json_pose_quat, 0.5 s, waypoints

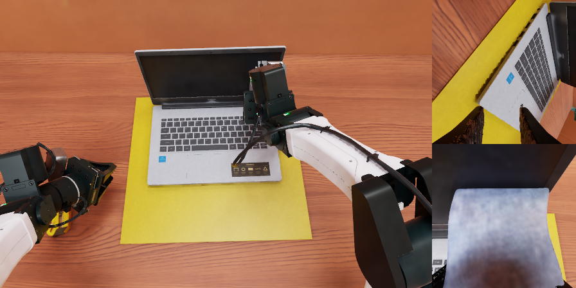R 504 -103 119, 74 0 -68, 1 -100 1, 54. L 325 240 101, 63 -42 -66, 55 -35 76, 30. Camera 52 1 753, 47 1 -88, 1 -100 -1
{"right": {"position": [0.504, -0.103, 0.119], "rotation": [0.003, 0.915, 0.008, 0.403], "gripper": 0.054}, "left": {"position": [0.325, 0.240, 0.101], "rotation": [0.368, 0.800, 0.434, 0.193], "gripper": 0.030}}

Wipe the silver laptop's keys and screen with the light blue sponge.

{"right": {"position": [0.506, -0.087, 0.125], "rotation": [0.003, 0.913, 0.007, 0.408], "gripper": 0.043}, "left": {"rotation": [0.367, 0.800, 0.434, 0.193]}}
